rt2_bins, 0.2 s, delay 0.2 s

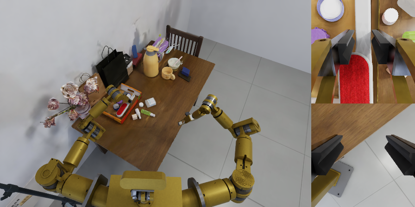R 496 -245 135, 25 18 -95, 42 -91 -6, 64. L 696 201 109, 37 -16 -91, -41 -91 0, 27. Camera -124 -40 1334, 55 1 -83, 3 -100 1

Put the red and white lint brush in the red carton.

0 128 128 128 128 128 128 75 130 129 128 127 127 130 223
